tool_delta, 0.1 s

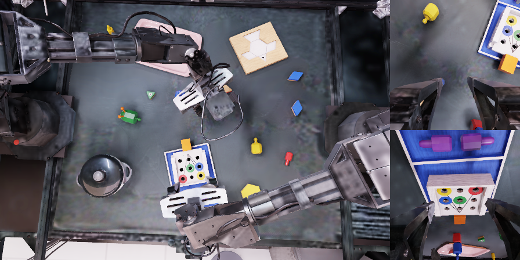R -7 644 -43, -3 96 26, -99 1 -17, 68. L 43 631 152, 28 88 -39, -83 1 -56, 37. Camera 708, 0 99 15, 100 0 0

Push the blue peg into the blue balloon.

R500502492499500499501 L487482498503502495501
